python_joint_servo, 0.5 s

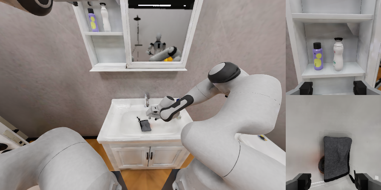R joints -45 59 40 -130 -54 170 -109, 472 -91 -45, 3 44 -90, -15 89 43, 59. L joints -35 -48 31 -127 42 157 25, 461 281 745, 97 -5 -26, -5 -100 1, 55. Camera -98 25 612, 83 -3 -55, -3 -100 0
right.servo_j([-0.794, 1.032, 0.694, -2.274, -0.945, 2.970, -1.899])
right.gripper.move(0.059)
left.servo_j([-0.613, -0.844, 0.533, -2.209, 0.732, 2.736, 0.433])
left.gripper.move(0.055)

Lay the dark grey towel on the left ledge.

right.servo_j([-0.777, 1.104, 0.660, -2.205, -0.964, 2.972, -1.956])
right.gripper.move(0.060)
left.gripper.move(0.056)
